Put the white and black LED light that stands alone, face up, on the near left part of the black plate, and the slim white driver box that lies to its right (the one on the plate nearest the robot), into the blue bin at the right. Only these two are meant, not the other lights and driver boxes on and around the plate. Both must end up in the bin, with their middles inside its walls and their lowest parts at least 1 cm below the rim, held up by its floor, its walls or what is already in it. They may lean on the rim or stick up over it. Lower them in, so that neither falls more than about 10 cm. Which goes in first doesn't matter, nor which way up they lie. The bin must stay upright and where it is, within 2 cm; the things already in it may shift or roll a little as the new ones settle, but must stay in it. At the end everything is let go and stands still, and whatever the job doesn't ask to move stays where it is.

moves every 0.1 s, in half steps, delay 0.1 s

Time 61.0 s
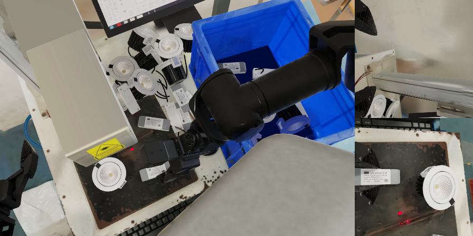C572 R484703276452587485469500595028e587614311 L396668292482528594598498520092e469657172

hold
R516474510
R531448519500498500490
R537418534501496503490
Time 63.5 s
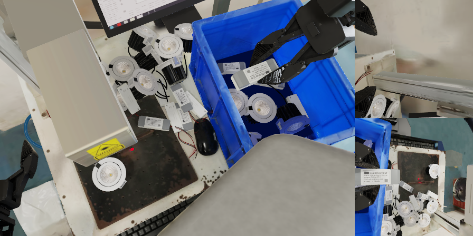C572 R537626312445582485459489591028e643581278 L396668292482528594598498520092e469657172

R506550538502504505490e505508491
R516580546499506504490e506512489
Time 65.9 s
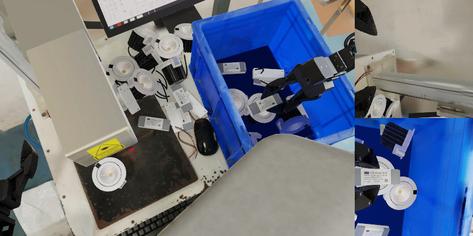C572 R559683318445582487460487591028e646587271 L396668292482528594598498520092e469657172

R498510499
R500510500
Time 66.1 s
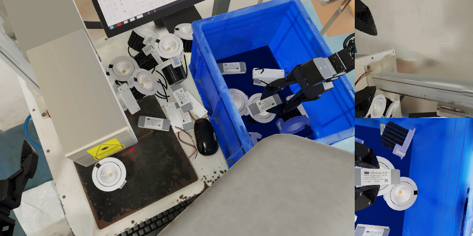C572 R559684318445582487460487591028e646587272 L396668292482528594598498520092e469657172

R501510498
R501512498
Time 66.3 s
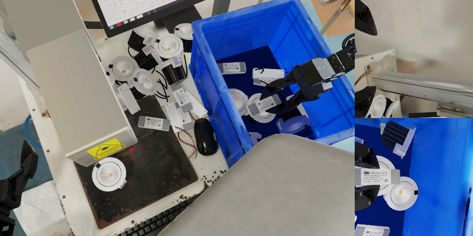C572 R559685318445582487460487591028e646587272 L396668292482528594598498520092e469657172

R499510497
R501512498
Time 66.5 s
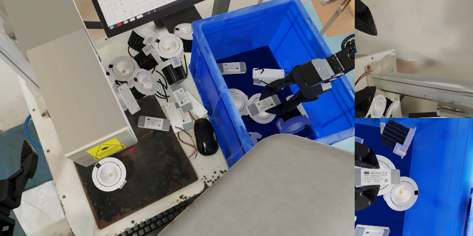C572 R558685318444582487460487591028e646587273 L396668292482528594598498520092e469657172

R500500500
R500500500500500500490
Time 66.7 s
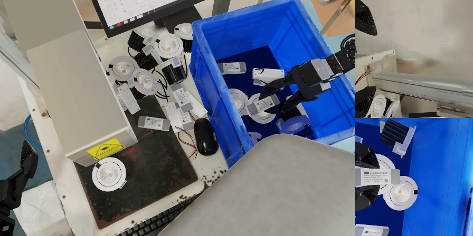C572 R558685318444582487460487591028e646587273 L396668292482528594598498520092e469657172

hold
hold
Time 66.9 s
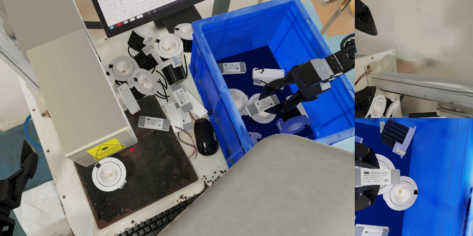C572 R558685318444582487460487591028e646587273 L396668292482528594598498520092e469657172

hold
hold
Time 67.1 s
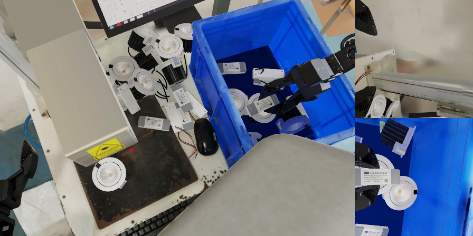C572 R558685318444582487460487591028e646587273 L396668292482528594598498520092e469657172

R502502501500500500515
R502502501500500500515
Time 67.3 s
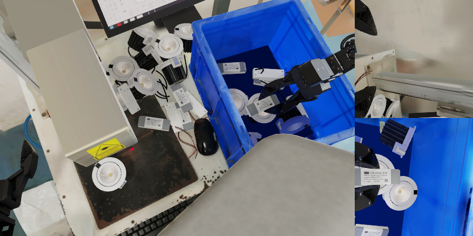C572 R558685318444582487460487591030e646587273 L396668292482528594598498520092e469657172

R500500500500500500512
R498500499500500500505
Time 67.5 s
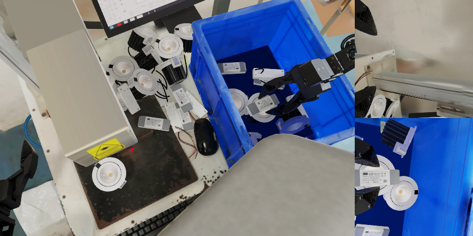C572 R558685318444582487460487591041e646587273 L396668292482528594598498520092e469657172

hold
hold
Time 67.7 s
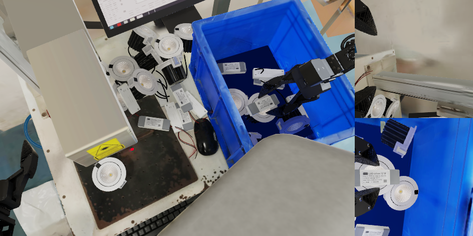C572 R558685318444582487460487591042e646587273 L396668292482528594598498520092e469657172

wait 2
R504472499
R512444502
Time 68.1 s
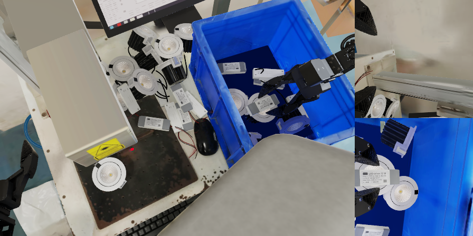C572 R559684317445582486460488591042e646587271 L396668292482528594598498520092e469657172

R502412501
R492396491502504501500
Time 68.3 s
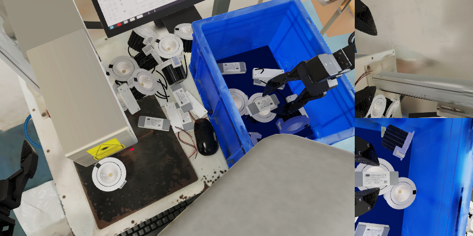C572 R560676317445582487460488591042e648586267 L396668292482528594598498520092e469657172

R467398474501506503500
R450408462501506503500
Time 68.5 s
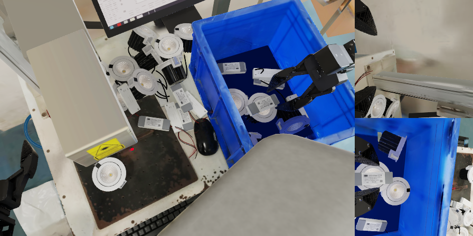C572 R558666315444582488463488592042e649585263 L396668292482528594598498520092e469657172

R433420456501510503500
R423426461501516503500
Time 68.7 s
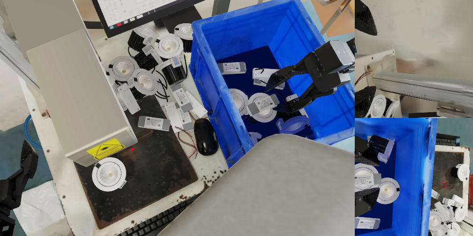C572 R551658311444582490468489594042e650585261 L396668292482528594598498520092e469657172

R416428463499520502540
R412430468501522503540
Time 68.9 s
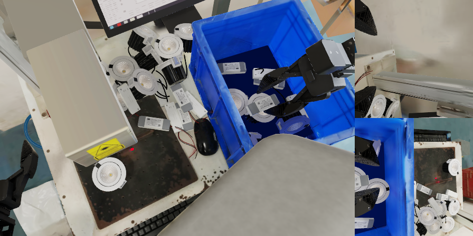C572 R543652307443582494477491597051e649585264 L396668292482528594598498520092e469657172

R410430473504522501540
R411432476502524501523
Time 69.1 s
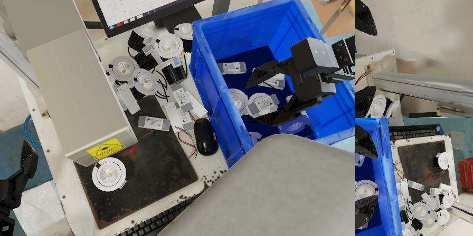C572 R534646304442582500487491599080e646583273 L396668292482528594598498520092e469657172

R422438482502522501512
R432446487502520501505e440464587
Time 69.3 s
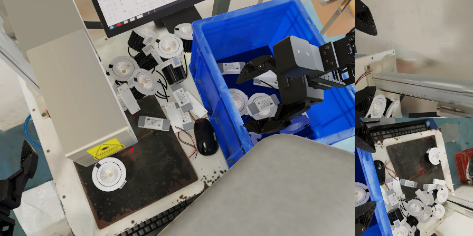C572 R528642302442582503493491599090e642581280 L396668292482528594598498520092e469657172

R461468495502510501500
R487488500
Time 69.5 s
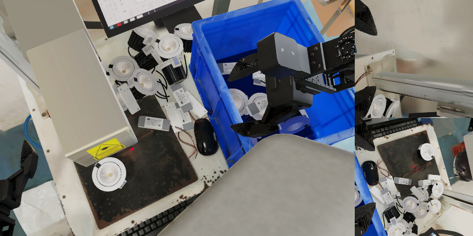C572 R522637300442581508500491600092e636578288 L396668292482528594598498520092e469657172

hold
hold
